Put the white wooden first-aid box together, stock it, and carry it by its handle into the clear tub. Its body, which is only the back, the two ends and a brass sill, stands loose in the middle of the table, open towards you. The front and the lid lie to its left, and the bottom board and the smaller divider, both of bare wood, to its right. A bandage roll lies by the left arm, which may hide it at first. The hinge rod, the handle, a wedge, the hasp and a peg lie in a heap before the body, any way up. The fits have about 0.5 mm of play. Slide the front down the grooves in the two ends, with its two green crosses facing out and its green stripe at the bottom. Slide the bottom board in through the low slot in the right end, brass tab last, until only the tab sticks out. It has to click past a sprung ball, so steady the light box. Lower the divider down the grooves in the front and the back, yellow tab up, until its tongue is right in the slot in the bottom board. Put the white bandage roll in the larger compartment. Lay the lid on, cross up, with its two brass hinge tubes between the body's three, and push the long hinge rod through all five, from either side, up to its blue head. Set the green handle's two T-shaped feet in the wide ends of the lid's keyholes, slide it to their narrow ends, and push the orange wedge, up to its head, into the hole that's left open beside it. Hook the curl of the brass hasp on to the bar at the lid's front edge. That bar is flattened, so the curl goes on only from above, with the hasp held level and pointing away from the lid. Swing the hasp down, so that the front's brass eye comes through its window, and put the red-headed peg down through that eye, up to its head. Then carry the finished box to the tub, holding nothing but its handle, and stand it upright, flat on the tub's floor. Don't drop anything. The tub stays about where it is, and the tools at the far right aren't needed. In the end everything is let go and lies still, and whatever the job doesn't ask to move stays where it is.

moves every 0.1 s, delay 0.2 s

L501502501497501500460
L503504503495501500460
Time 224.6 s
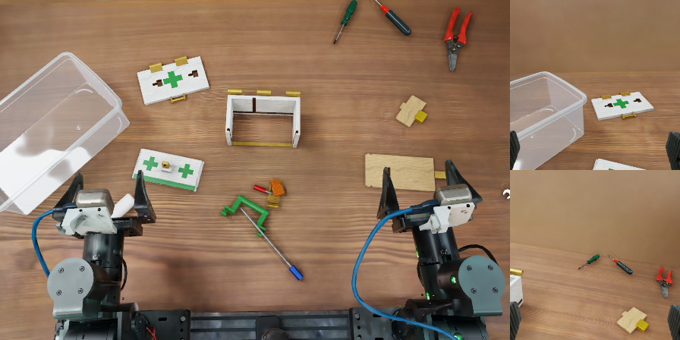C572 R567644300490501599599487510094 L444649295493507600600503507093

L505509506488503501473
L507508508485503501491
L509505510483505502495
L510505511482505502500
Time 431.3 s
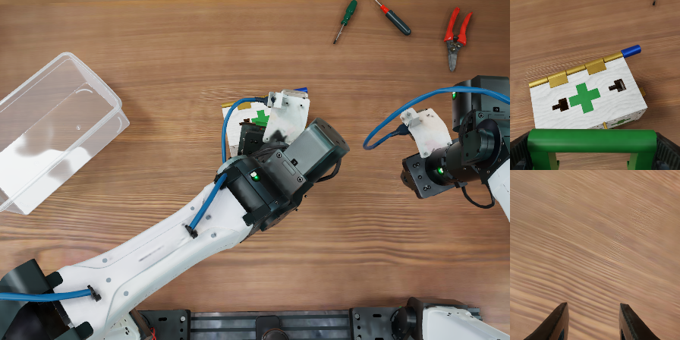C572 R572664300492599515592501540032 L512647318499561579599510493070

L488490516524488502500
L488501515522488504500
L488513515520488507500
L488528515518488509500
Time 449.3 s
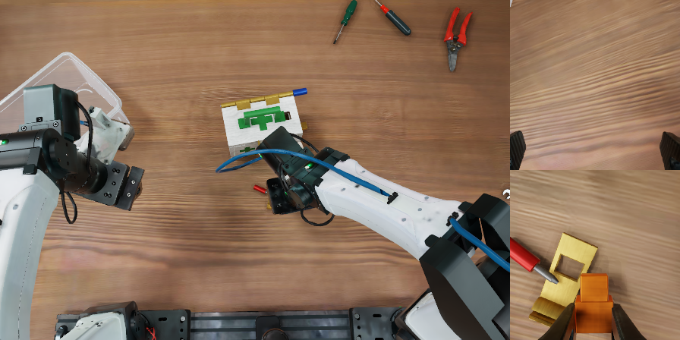C572 R520692298490599513598507518021 L442661295504598517596501471086

R514478518508529499500
R515481517508530499500
R515482517509530499500
R515484517509530499500
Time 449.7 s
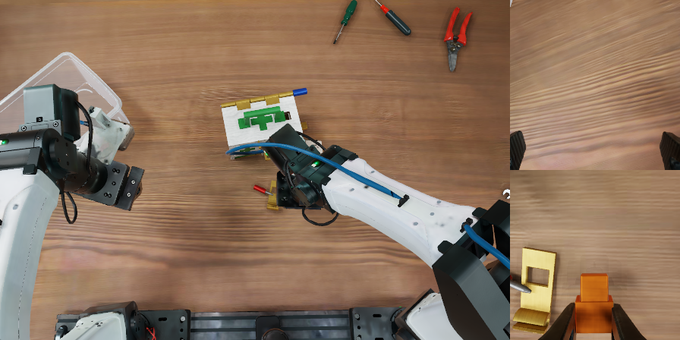C572 R526691299499599515600503493021 L442661295504598517596501471086

R516486516509530499500
R517490515509530498500
R518493514508529498500
R520498512507529497500
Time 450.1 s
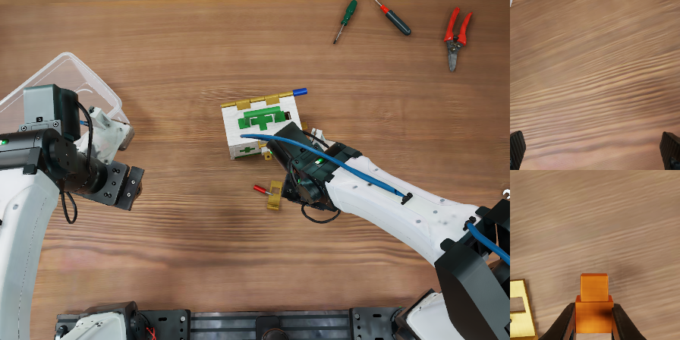C572 R532691301506598519594501467021 L442661295504598517596501471086

R520502510506528496500
R516503507504521496500
R514506505503517496500
R512506504503514496500
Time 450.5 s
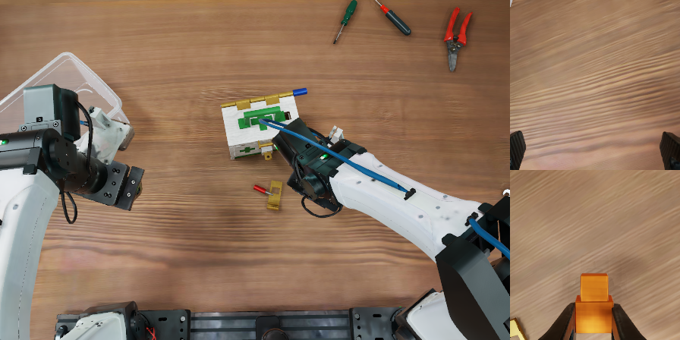C572 R537691303512597520583501445021 L442661295504598517596501471086

R511507504503512496500
R509504504503510497500
R507503506503507498500
R505504507504506498500
